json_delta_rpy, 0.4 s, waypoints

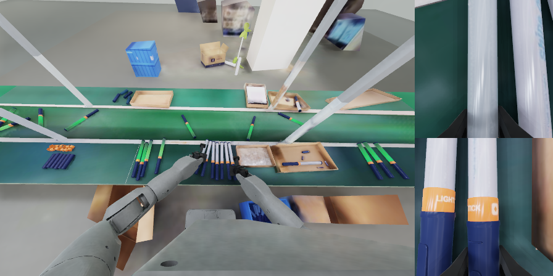R 450 -164 18, 48 3 -88, 5 -100 0, 26. L 552 90 18, 46 -14 -88, -27 -96 1, 26. Base. Head 0 57. Camera 158 59 914, 54 -1 -84, 0 -100 2

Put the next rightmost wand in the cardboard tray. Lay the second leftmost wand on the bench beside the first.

{"right": {"position": {"x": 1.1, "y": 3.6, "z": 11.4}, "rotation": {"roll": 0.0, "pitch": 0.0, "yaw": -0.4}, "grip": 0.11}, "left": {"position": {"x": 4.0, "y": -6.2, "z": 12.8}, "rotation": {"roll": -0.2, "pitch": 0.0, "yaw": 0.3}, "grip": 0.10}}
